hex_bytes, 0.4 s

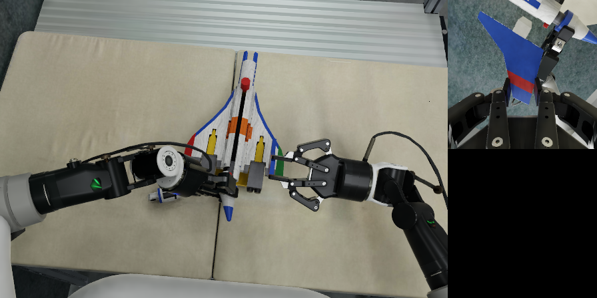R 97 735 279, -98 0 17, -15 49 -86, 34. L 5 837 262, 61 79 0, -79 60 13, 36. Camera 962, 0 92 40, 100 0 0

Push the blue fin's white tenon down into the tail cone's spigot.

800800800800800800FFF7927F38067FA8028009D5
